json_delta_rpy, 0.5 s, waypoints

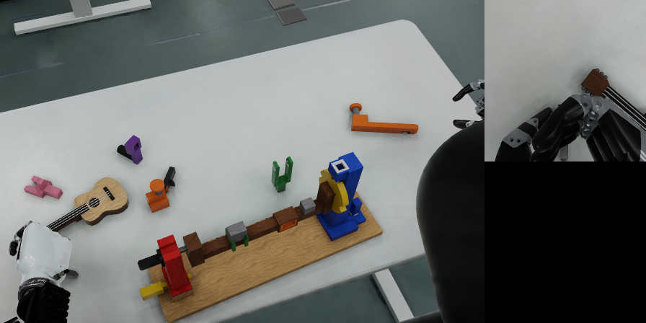R 442 -318 204, 43 90 -7, 89 -41 20, 38, tips -46 120 180, -51 179 197, -52 124 145, -72 130 134, -91 136 124. L 441 411 16, 24 22 -94, 88 -47 11, 35, tips 51 109 186, 55 180 196, 55 125 144, 76 130 135, 96 133 126. Camera -14 172 858, 56 -15 -82, -26 -97 0

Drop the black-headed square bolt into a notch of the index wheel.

{"right": {"grip": 0.47, "thumb": {"thumb_x": 0.0, "thumb_y": 0.5, "thumb_z": -0.2}, "index": {"index_x": -0.2, "index_y": -1.0, "index_z": 0.0}}, "left": {"position": {"x": 0.3, "y": 0.3, "z": -2.8}, "rotation": {"roll": -0.3, "pitch": 0.1, "yaw": -0.2}, "thumb": {"thumb_x": 0.1, "thumb_y": 1.0, "thumb_z": 0.0}, "index": {"index_x": 0.0, "index_y": -0.4, "index_z": 0.0}}}
